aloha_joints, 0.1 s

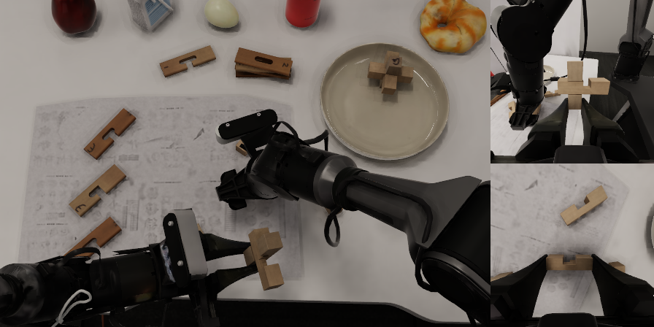R joints 51 121 -75 -16 35 40, 298 6 30, 24 9 -97, 37 -93 0, 69. L joints -48 86 -12 33 -52 -9, 154 20 148, 28 -89 -35, -95 -30 0, 19. Camera -1 26 859, 37 0 -93, 4 -100 1
[-0.839, 1.502, -0.213, 0.572, -0.904, -0.157, 0.19, 0.895, 2.103, -1.302, -0.273, 0.610, 0.699, 0.69]

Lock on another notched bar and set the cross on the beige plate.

[-0.839, 1.502, -0.213, 0.572, -0.904, -0.157, 0.06, 0.870, 1.985, -1.272, -0.212, 0.678, 0.630, 0.57]
